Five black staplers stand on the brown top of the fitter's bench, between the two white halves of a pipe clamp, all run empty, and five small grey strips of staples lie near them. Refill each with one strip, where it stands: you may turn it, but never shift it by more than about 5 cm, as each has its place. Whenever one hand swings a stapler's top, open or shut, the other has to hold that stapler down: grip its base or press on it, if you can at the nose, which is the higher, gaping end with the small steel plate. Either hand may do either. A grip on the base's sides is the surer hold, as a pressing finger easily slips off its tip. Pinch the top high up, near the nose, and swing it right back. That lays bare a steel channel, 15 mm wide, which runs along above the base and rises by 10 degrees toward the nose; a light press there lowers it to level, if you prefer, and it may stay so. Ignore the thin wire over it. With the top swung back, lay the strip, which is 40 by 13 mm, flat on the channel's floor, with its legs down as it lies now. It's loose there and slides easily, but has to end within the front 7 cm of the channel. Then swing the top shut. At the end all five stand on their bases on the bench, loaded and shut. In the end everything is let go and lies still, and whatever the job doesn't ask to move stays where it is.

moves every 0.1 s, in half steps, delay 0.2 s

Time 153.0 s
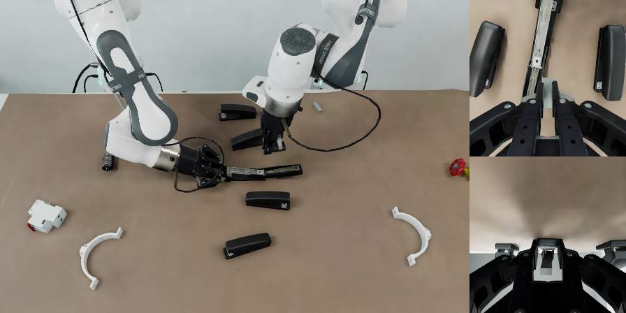C555 R497721385585553501499500600029e405599451 L517699389491600498482500598011e585587482

L428544473500524512490
L450556478501518509490
L468558480501512509490
L476554482500508507490
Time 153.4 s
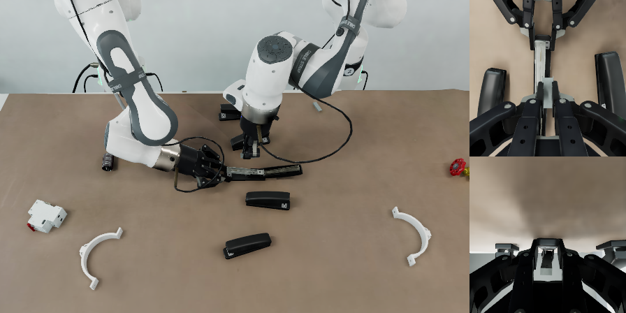C555 R498721385585553501499500600029e405599451 L507702388489599499494500600011e581590476

L479542483498506508490
L480532484498504508490
L483526485498506508490
L484524487498506508490
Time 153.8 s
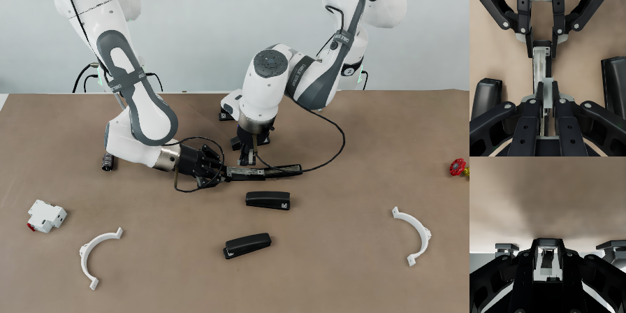C555 R498721385585553501499500600029e405599451 L506709387488599501496499600011e579592473

L484520487498504508490
L484518487498504508490
L485514488498504508490
L485512488498504508490
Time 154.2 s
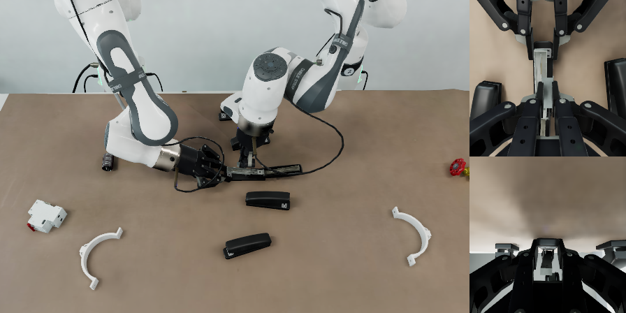C555 R498721385585553501499500600029e405599451 L506711387488599500496499600011e578593472

L485512488500504507490
L485512488500504507490
L487512492500504507490
L488508493
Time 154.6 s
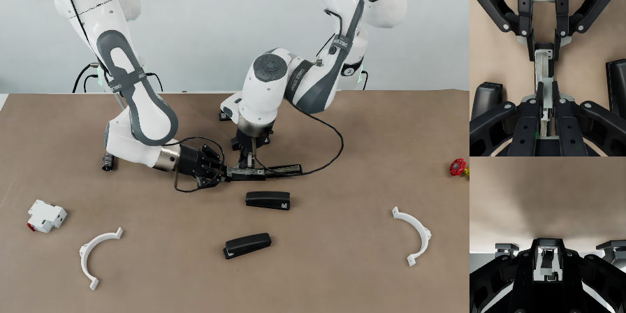C555 R498721385585553501499500600029e405599451 L505711386487599500497500600011e578593471

L492504495
L497498495
L498496497
L501496497
